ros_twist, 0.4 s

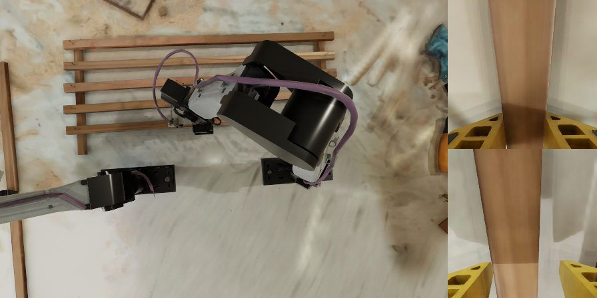R 183 40 30, 2 3 -100, 100 1 2, 52. L -36 704 12, 0 0 -100, 6 -100 0, 26. Camera 57 -1 674, 3 -3 -100, -7 -100 3

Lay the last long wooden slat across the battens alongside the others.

right_twist: {linear: {x: 0.000, y: 0.000, z: 0.000}, angular: {x: 0.00, y: 0.00, z: 0.00}}
right_gripper: {position: 0.053}
left_twist: {linear: {x: 0.002, y: -0.008, z: 0.116}, angular: {x: -0.04, y: -0.01, z: 0.00}}
left_gripper: {position: 0.000}
